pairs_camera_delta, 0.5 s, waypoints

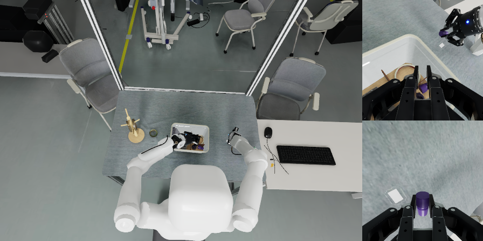R 377 109 1369, 15 -1 99, 42 -91 -7, 25. L 113 109 1225, 66 -6 75, 66 51 -55, 17. Camera 1291, 2 -48 -88

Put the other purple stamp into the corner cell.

R: position x=+1 y=-9 z=-9 rotation rx=+0.8 ry=+0.4 rz=+0.3 grip=-16 | L: position x=-9 y=-6 z=-15 rotation rx=+0.0 ry=+0.0 rz=-0.1 grip=-1
